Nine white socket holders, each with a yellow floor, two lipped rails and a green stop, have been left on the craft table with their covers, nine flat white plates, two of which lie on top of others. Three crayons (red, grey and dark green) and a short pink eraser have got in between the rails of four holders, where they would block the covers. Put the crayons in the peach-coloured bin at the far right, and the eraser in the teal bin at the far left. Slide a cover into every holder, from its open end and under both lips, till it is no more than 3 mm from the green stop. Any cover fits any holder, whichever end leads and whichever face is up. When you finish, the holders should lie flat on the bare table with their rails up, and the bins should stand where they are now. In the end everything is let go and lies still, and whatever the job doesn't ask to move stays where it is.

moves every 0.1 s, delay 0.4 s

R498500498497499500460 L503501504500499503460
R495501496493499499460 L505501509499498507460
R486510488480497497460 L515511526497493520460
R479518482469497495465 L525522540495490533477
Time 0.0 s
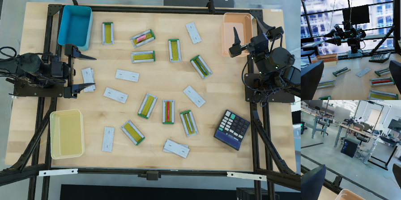C580 R588701363467500594589467531080 L452695313600491497499516401080

R474532476461497492477 L532535551492486541489
R471542474457497490490 L534543554490485544500
R469548472456498489500 L535549558488483545500
R469549472457499487500 L535548559486483544500
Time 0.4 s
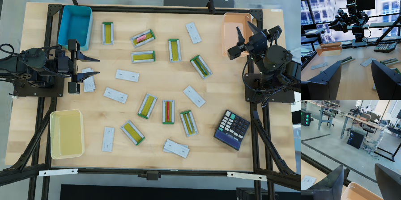C580 R584703360465519592587471539030 L457698320599511505503513401031

R469549472458500484500 L535547558484482543500
R469549472459501483500 L535548558482481543500
R472545474463502482500 L533544554482483539500
R474541476467502482500 L529538548483485533500
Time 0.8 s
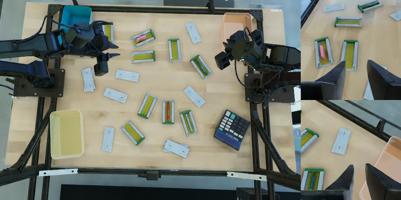C580 R573720350469571563583488555013 L470717342571569517519505402025

R485523486481501489500 L516523528490491520500
R493511493491500495500 L509511514495495510500
R496508497495500496500 L507508509496497507500
R497506498497500497500 L504504506498498504500
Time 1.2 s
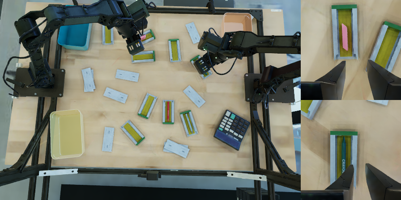C580 R561739339492599515582498557013 L484735364518598508541500409025

R499502498 L500502502
hold
hold
hold
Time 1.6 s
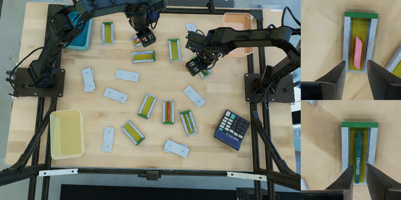C580 R558745336501600500583499556013 L488741371501600500548500412025

hold
R500505500500501501500 L501503499500501500500
R500509501500502502500 L502505498500502500500
R501516501 L503510498500503500500
R500519500 L503515499500504499500
R500516500 L502518500
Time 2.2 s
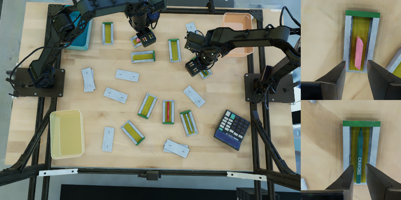C580 R557745336501600500583499556013 L488742371500600500548500413025

R500511500 L501518500
R500505500500500500488 L501513500
R500501499500500500488 L500508500
R500500499500500500495 L500503500500500500476
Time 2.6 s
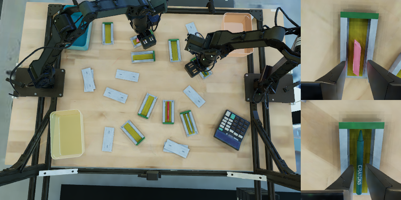C580 R558751336500600500584500555013 L489746370501600500545500411025

R500500500500500500495 L500501500500500500476
R501500500500500500495 L500501500500500500488
L500501500500500500494
L499501500500500501494
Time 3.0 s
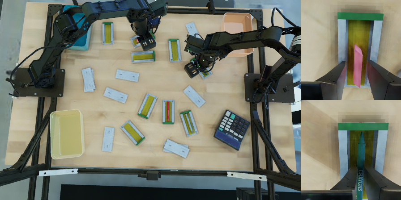C580 R558753336500600500584500555006 L489750370501600501544500410019

L500500500500500500494
hold
R500494500 L500494500
R501488500 L499488500
R506468505501503501495 L491468501500498500494
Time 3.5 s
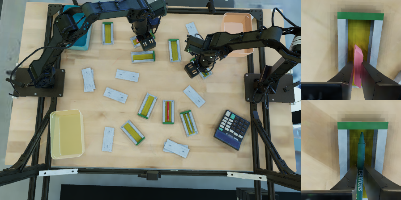C580 R558753336500600500584500555007 L489750370501600501544500410008

R513453510500505500495 L482451501500496500494
R523454519500509500495 L460453503500492500494
R530464525500512500495 L443464505500489500494
R533481529500513500495 L432483507500486500494
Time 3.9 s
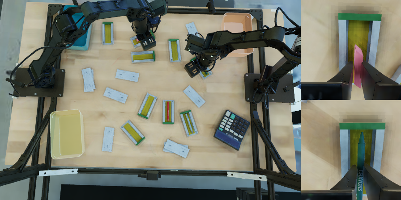C580 R558749337499600501584501554007 L489747370501600501545500411008

R534493529500513500495 L430494507500485500494
R534500529500513500495 L428501506500485500494
R534500529500513500495 L429501506500486500494
R534500529500513500495 L429502506500486500494
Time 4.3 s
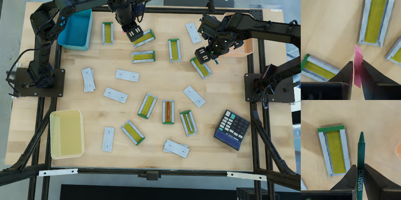C580 R568733344500600500591500542007 L471731372501600501555500417008

R534500529500513500495 L429501507500486500494
R534511529500513499495 L437512506500487500494
R533522530501513500495 L446524505500489500494
R527538525501511500495 L468540503500494500494
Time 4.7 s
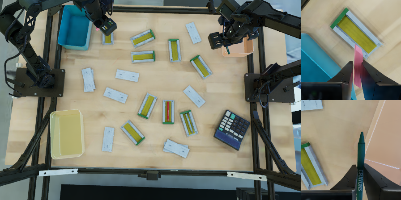C580 R581732356500600500597500525007 L443730375500600501572500430008

R521548520500509500495 L485549503
R511538511500505500495 L497538501
R504522505 L499522501
R500509501500500500514 L500509500500500500514
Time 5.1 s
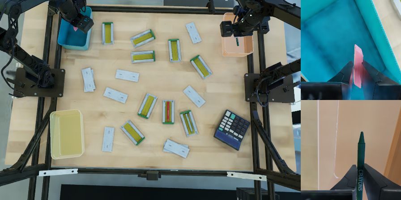C580 R595739367500600501600500507007 L419737377500600500582500443008

R500503501500500500508 L500503500500500500508
R500500500500500500505 L500500500500500500505
hold
hold
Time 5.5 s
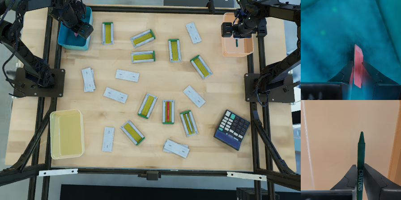C580 R599752371500600501600500500007 L417749378500600500583500444009

hold
R500494500 L501496499500499500500
R500488500 L501492496
R490469490 L504476486500494500500
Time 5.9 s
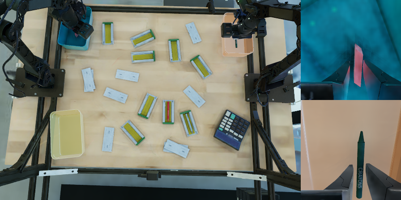C580 R599752371500600501600500501014 L417750378500600501583500444015

R481454479 L506463475500490500500
R466457461 L509462465500486500500
R455466449499501501500 L511467460500485500500
R448483443 L512482458500484499537
R448495443 L511493458500484499537
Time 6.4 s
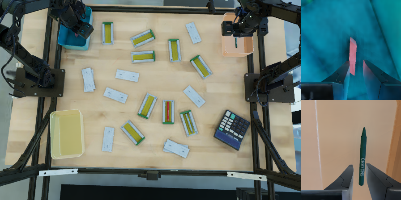C580 R596744369500600501600500501014 L418744374501600501585500448015

R447504442499501501500 L511501459500484500524
R447507442 L511502459499484500506
R447510443499501502500 L511508458499483500500
R447513442 L511512458500484499500
